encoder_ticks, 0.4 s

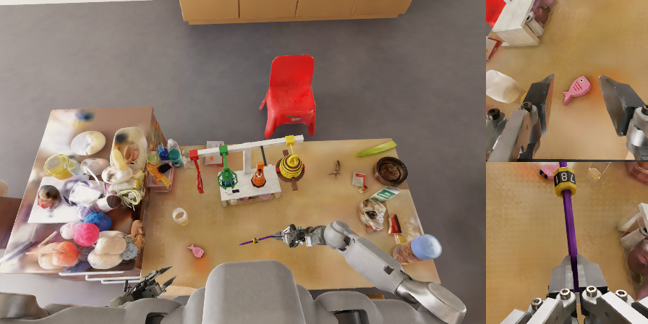R joints -63 22 -4 111 3 11 -36, 317 -120 187, 17 74 -65, 91 14 40, 8. L joints 77 19 42 -119 4 -34 -40, 180 296 237, 56 -61 -56, -83 -35 -44, 41. Camera 32 10 1451, 46 -1 -89, -4 -100 -1
1330,2298,2004,3309,2081,2177,1633,8,2930,2268,2525,692,2092,1658,1591,41

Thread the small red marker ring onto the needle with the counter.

1330,2298,2004,3309,2081,2177,1633,0,2963,2271,2534,734,1959,1614,1647,42
